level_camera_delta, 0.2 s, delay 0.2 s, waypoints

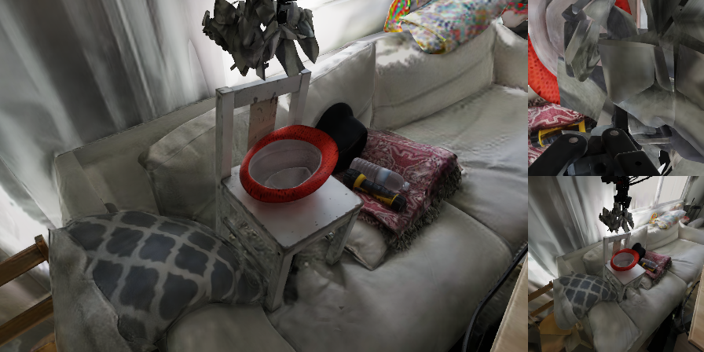R 8 204 703, -8 100 -2, -56 -3 82, 45. Camera 828, -4 67 74, 100 6 0

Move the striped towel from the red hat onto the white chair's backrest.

R481515517494496504461
